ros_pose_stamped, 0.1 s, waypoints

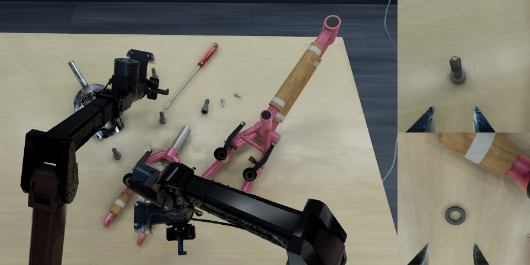R 203 29 60, -1 -2 -100, 100 5 -1, 37. L 627 144 53, 76 -19 -63, -25 -97 -1, 34. Camera -11 -6 849, 50 0 -86, 0 -100 0
right_pose: {position: {x: 0.2030, y: 0.0290, z: 0.0603}, orientation: {x: 0.689, y: 0.725, z: -0.009, w: 0.004}}
right_gripper: {position: 0.0373}
left_pose: {position: {x: 0.6267, y: 0.1437, z: 0.0531}, orientation: {x: 0.894, y: -0.117, z: 0.430, w: 0.050}}
left_gripper: {position: 0.0336}

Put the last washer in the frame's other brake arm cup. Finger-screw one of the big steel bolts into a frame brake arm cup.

right_pose: {position: {x: 0.2034, y: 0.0291, z: 0.0596}, orientation: {x: 0.692, y: 0.722, z: -0.012, w: 0.005}}
right_gripper: {position: 0.0374}
left_pose: {position: {x: 0.6310, y: 0.1444, z: 0.0594}, orientation: {x: 0.890, y: -0.105, z: 0.441, w: 0.054}}
left_gripper: {position: 0.0348}
